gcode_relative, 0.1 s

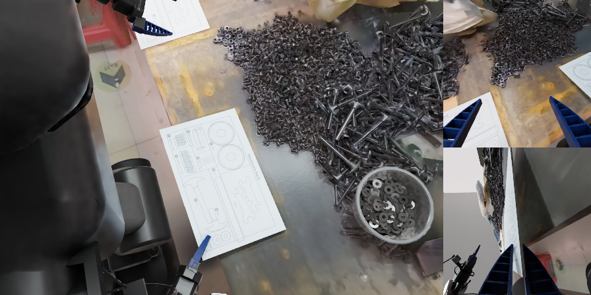R 157 -152 33, 66 71 -26, -17 -20 -97, 12. L 247 412 181, 75 -31 -58, -39 -92 -1, 102. Camera 179 -212 947, 10 29 -95, 95 -32 0

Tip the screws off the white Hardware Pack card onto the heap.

T1 G91 G1 X-0.4 Y-0.2 Z-6.6 A-1.7 B1.2 C0.0 S29.7
